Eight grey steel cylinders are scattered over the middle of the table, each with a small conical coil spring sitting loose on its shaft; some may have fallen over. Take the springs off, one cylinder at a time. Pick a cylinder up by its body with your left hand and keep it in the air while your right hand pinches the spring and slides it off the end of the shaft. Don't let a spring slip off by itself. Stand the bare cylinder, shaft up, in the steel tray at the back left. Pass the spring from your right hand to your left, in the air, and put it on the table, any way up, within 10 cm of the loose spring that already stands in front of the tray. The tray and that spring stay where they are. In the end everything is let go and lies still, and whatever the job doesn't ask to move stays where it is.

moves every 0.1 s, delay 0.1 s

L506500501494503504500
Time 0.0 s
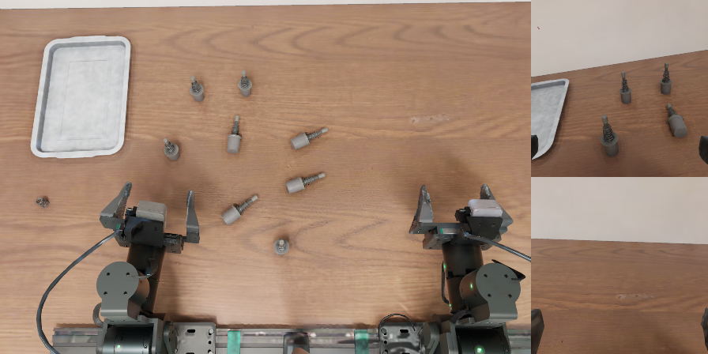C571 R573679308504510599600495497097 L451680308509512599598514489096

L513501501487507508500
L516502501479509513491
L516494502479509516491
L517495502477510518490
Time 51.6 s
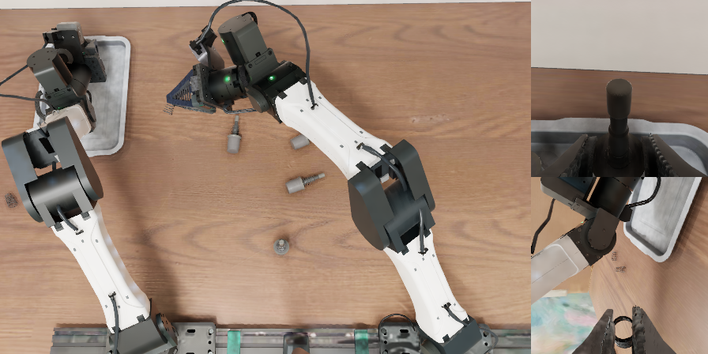C571 R451681350408540496538589525014 L395709403495533594600500505026

R500490501 L501504499
R500490501 L501504499
R500490500 L501504499
R500490501 L501504499
R500490500 L501504499
R500490501 L500504499
R500490501 L500503499
R500490501 L500503499
R500490501 L500503499
R500490501 L500503499
R500490501 L500502499
R500492500 L500502499
R500494500 L500502499
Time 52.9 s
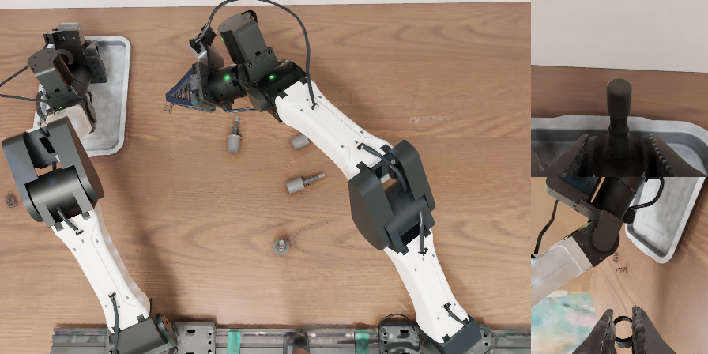C571 R451680350408539497537589525014 L395709403495533594600500505026

R500495500
R500495500
R500495500
R500495499
R501495500
R500496499
R500496499
R500496499
R500496500
R500496499
R500496499
R499497499
R499497499
R499497499
R499497499
R499498499
R499498499
R499498499
R500498500
R500498500
R500498500
R500498500
R500498500
R500498500
R500498500
R500498500
hold
L504510501502502498490
L509520502505504497490
L508520501504503497517
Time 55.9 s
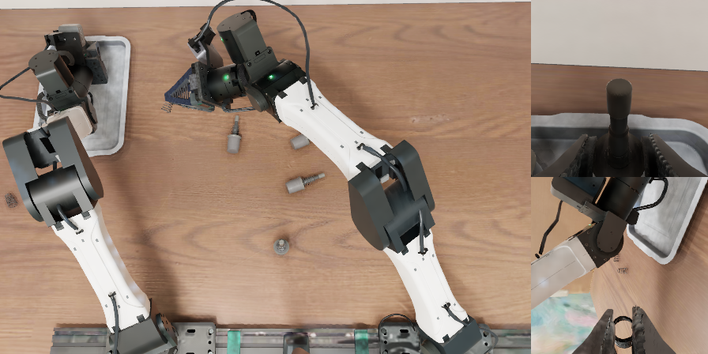C571 R450679350408539497537589526014 L396711403496532595600500504026

L507514499501502497517
L501499501500500500514
L497493502500498502500
L500476496504499502500
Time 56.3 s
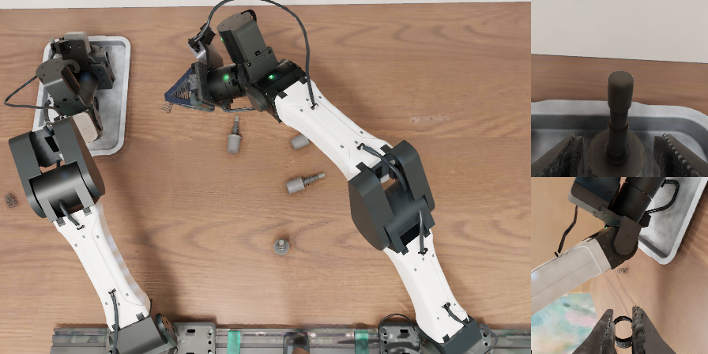C571 R450679350408539497537589526014 L397715403498530595600497502041

L503457491507501501500
L507445475508502501500
L508427465511504502500
L520427453510509504500
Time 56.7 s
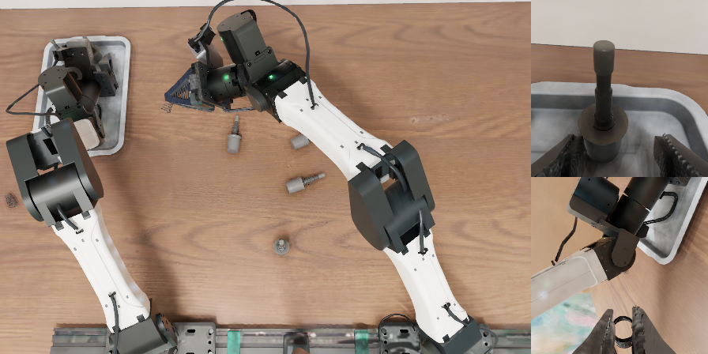C571 R450679350408539497537589526014 L400713397500530595600496501041

L526439443507512506500
L533454436504514505500
L537461435504515505500
L539463435504516504500
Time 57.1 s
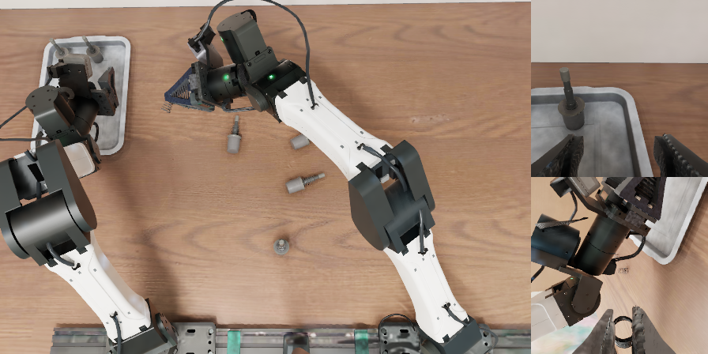C571 R450679350408539497537589526014 L410699377511528595599496490041

L539464435504516504500
L540466434504516504500
L541469433503517504500
L542471433504517504500
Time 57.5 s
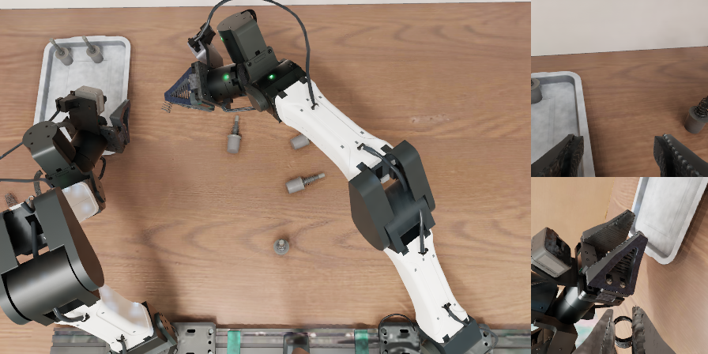C571 R450679350408539497537589526014 L426692352527529592596494473041

L542471434505518504500
L547473447505519504500
L552476460506519504500
L536480491506512504500
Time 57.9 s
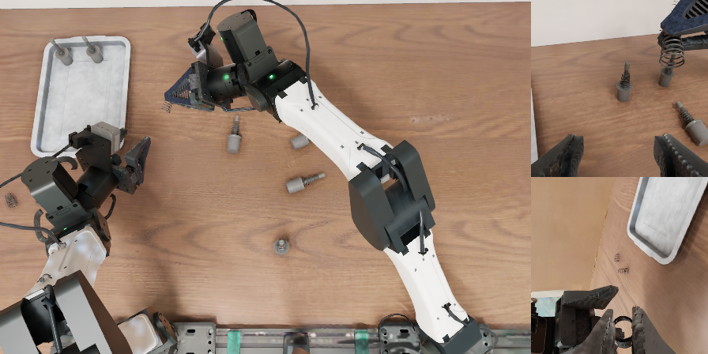C571 R450679350408539497537589526014 L438686335541530586591494459041

L519487515505504504500
L504493518503499503500
L495492515502497502500
L493489509503496502500
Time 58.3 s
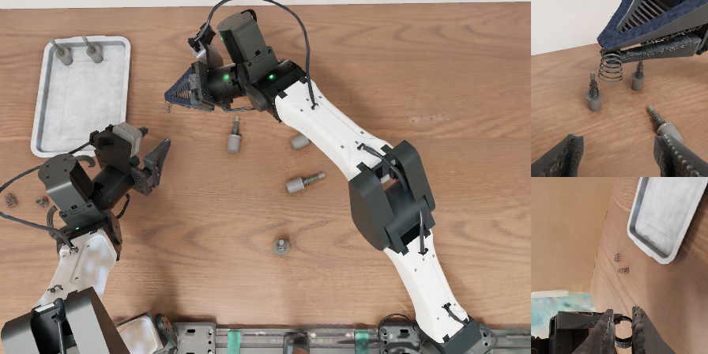C571 R450679350408539497537589526014 L446685335548529583587496451041

L494488508503497502500
L495488507503498502500
L495488507503498503500
L495488507504498503500
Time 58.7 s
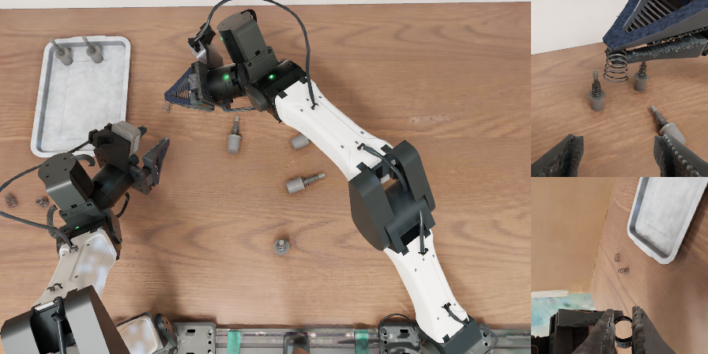C571 R450679350408539497537589526014 L446684335547529584588496452041

L495489507503498503500
L496489506503498502500
L496489506503498502500
L496489506503498502500
L496489506503499503500
L496489506504499503500
L496489506504499503500
L496489506503499502500
L496489506503499502500
L496489506504499503500
L501482520505498504500
L507476534507497505500
L511476538506497504500
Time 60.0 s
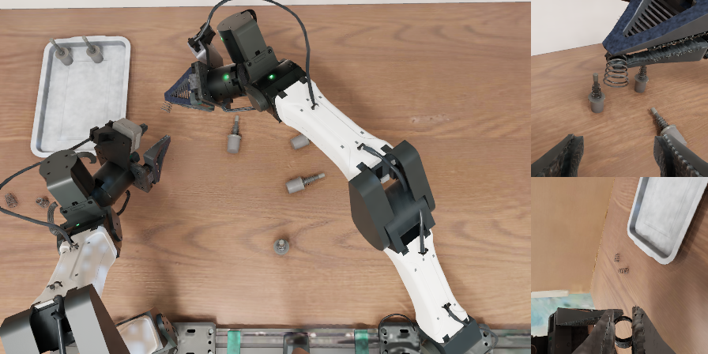C571 R450679350408539497537589526014 L447683337547528583587497452041

L511482534504497501500
L505492520501496500500
L499498510500496500500
L496496505501496501500
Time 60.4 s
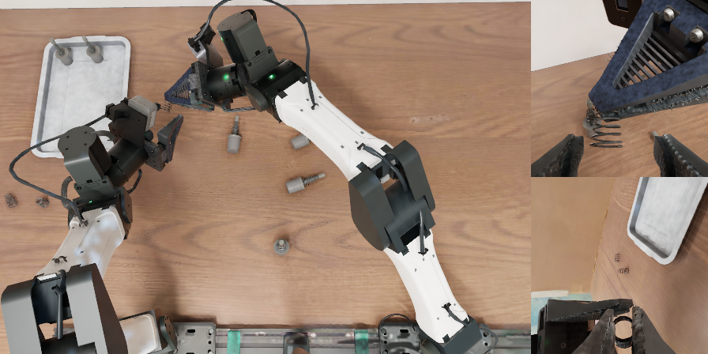C571 R450679350408539497537589526014 L452681345548528583587498451041

L496495505501497501500
L496495504501497501500
L497495504502497501500
L497494504502498501500
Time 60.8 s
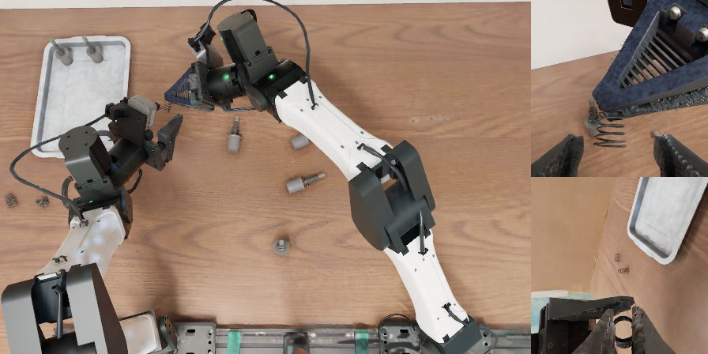C571 R450679350408539497537589526014 L452682345547528584588498452041

L497495504
L497495504
L497495504
L497494503
L497494503
L497494503
L497494503
L497494504
L497489507503498502500
L497484511505498502500
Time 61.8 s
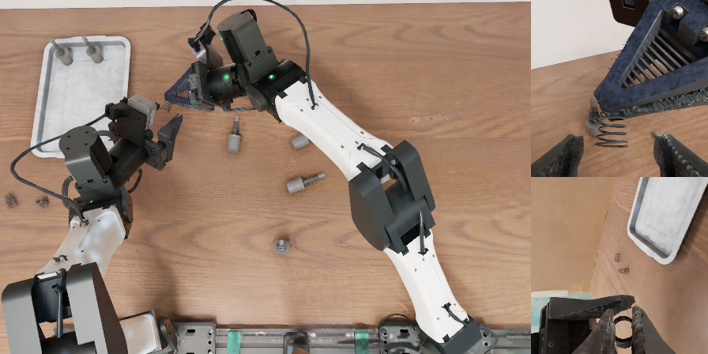C571 R450679350408539497537589526014 L451682345546528584588498452041

L498489508503499502500
L499498503501499501500
hold
hold
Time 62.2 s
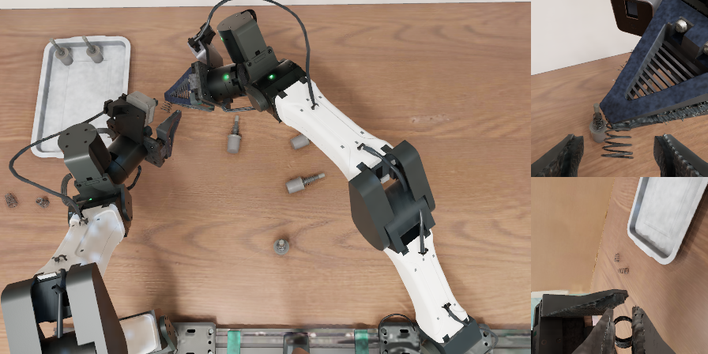C571 R450679350408539497537589526014 L451680347545527585588499453041

hold
hold
hold
hold
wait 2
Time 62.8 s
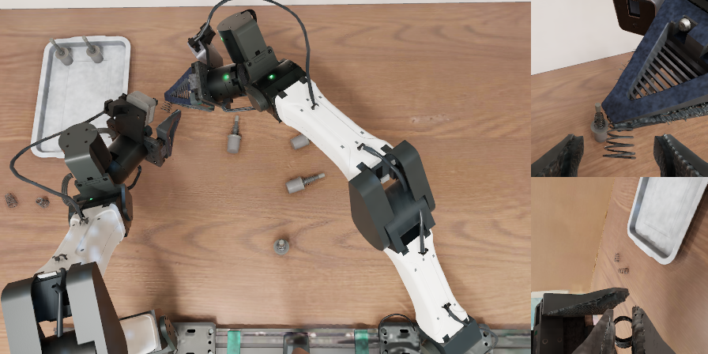C571 R450679350408539497537589526014 L451680347545527585589499454041

L501500500500500500483
L501500500500500500483
L501500500500500500477
L500500500500500500484
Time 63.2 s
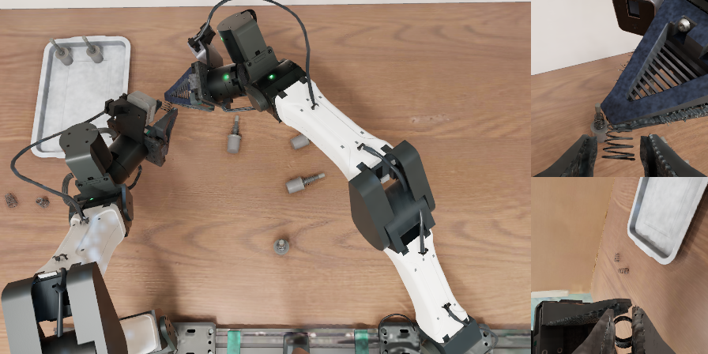C571 R450679350408539497537589526014 L451680347545527585589500454022

L500500500500500499491
L500500500500500499492
R500500500500500500537 L500500500500500499492
R501500500500500500537 L500500500499500499493
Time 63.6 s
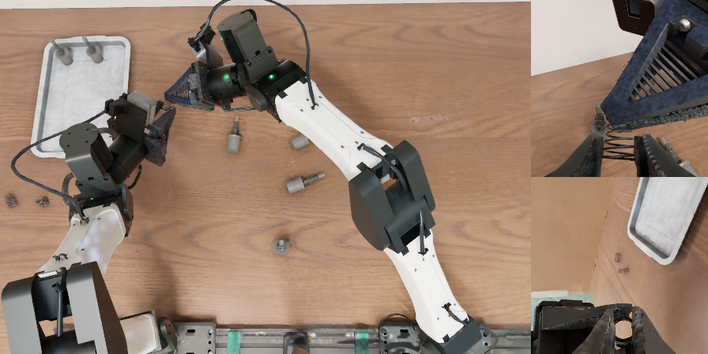C571 R450679350408539497537589526020 L451680347545527585589500454018

R501500500500500500523 L492504484501501500490
L484507468503502502490
R515481505502499502494 L461516460498488501490
R529462510504498504494 L443515462496475500490
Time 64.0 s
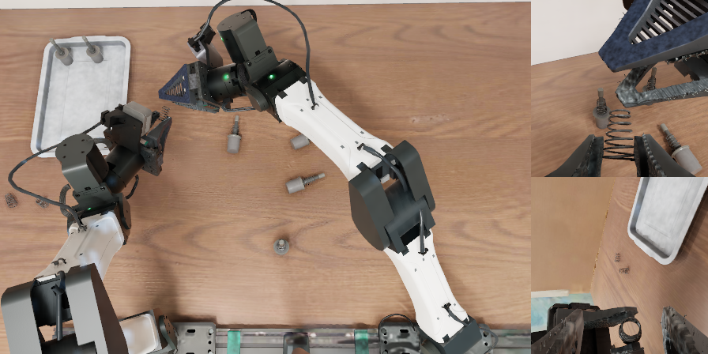C571 R450679350408539496537589526048 L447684342542529586590498457018

R549461508506498502490 L433516468494467500490
R566466510510499500492 L427520470492462499490
R571483502518500495500 L425520470491461499490
R568501494525501491500 L424520469491460499490
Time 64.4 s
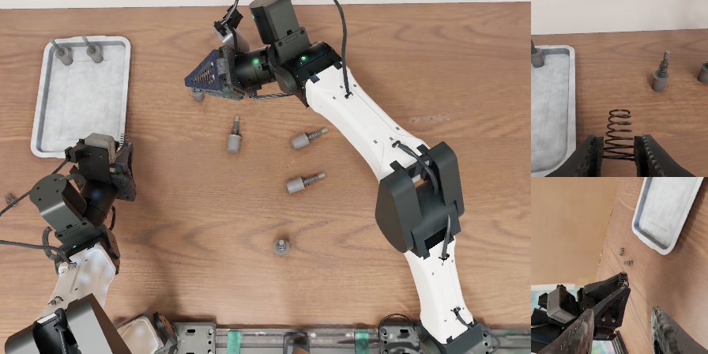C571 R469667351408540499538588529036 L424691330507536593600497493018

R566512483528499489500 L420514473492459501490
R568514480530498487500 L416509477493458502490
R572512479531497487500 L420522480489461499490
R575512479531497487500 L422531484485463497490
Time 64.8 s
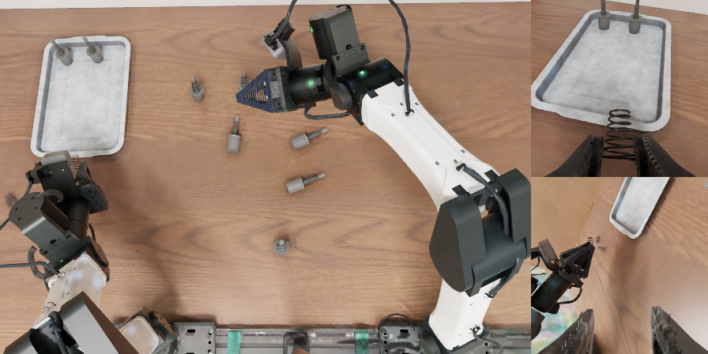C571 R491668342412547508545574550036 L401698323471546584594498533018

R575513477531496486500 L443539501482476494490
R573514476531495486500 L462544516480486492490
R569511474531493488500 L478540518481496494490
R566507471530491491500 L486534515483501496490
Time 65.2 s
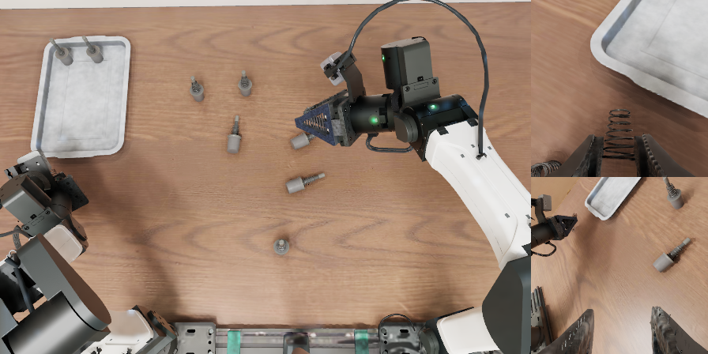C571 R516669332417552521550552569036 L387716325464568564587499550018

R566507471530491491500 L490517508491499498490
R565507472531491491500 L492503506498497498490
R560507475530492491500 L495496503501497499490
R555506477529492491500 L496496503
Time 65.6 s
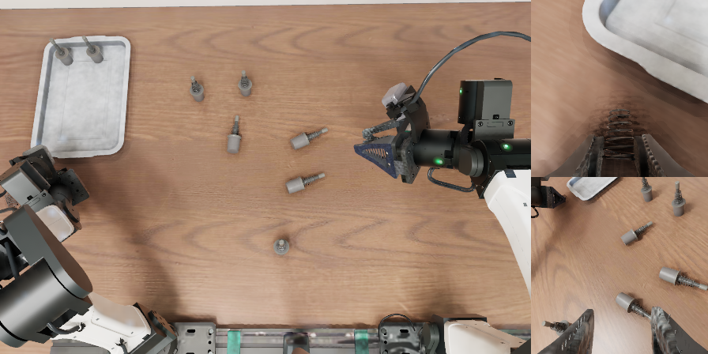C571 R537670323421553532552530580036 L386721326466573559586501550018

R544501480529491494500 L496496503
R535496482530491497500 L496497503
R517500494517492496500 L496496503
R503506505504494495500 L496496503
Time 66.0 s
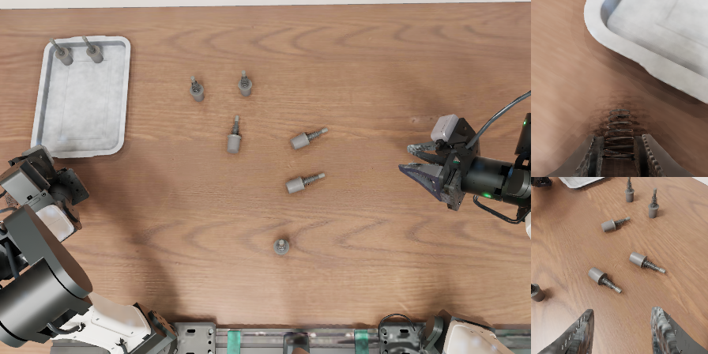C571 R552669316423548543551505586036 L386721326466573558586500551018

R498508508497497496500 L496496503
R500507508496499497500 L496496503
R503505506497500498500 L496496503
R503504506497501499500 L496497503
